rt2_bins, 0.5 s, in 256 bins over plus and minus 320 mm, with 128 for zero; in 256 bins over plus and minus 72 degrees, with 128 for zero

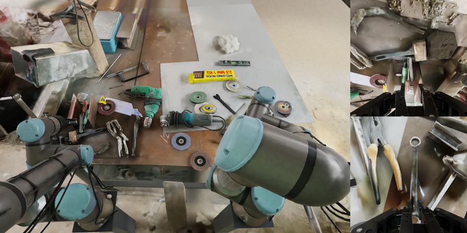R 331 -361 52, -1 0 -100, -95 -30 0, 15. L 377 484 137, 61 8 -79, -12 99 0, 30. Camera -160 -17 969, 55 0 -83, -2 -100 -1

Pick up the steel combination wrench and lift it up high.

0 128 128 130 128 128 128 255 128 128 128 128 128 128 169
